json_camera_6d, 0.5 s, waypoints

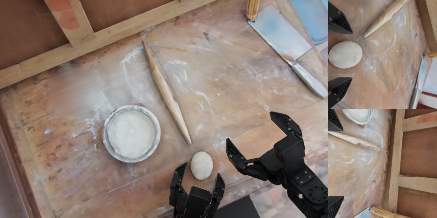R 186 29 908, -41 -57 71, 86 -51 8, 108. L 97 157 1041, 26 -61 75, 95 32 -8, 82. Camera 1090, 0 -22 -97
{"right": {"position": [0.186, 0.029, 0.908], "rotation": [-0.320, -0.640, -0.698, 0.855, -0.512, 0.078], "gripper": 0.108}, "left": {"position": [0.097, 0.157, 1.041], "rotation": [0.190, -0.728, -0.659, 0.946, 0.315, -0.076], "gripper": 0.082}}

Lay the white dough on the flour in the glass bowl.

{"right": {"position": [0.186, 0.029, 0.908], "rotation": [-0.320, -0.640, -0.698, 0.855, -0.512, 0.078], "gripper": 0.108}, "left": {"position": [0.101, 0.144, 1.067], "rotation": [0.188, -0.729, -0.658, 0.947, 0.312, -0.075], "gripper": 0.080}}
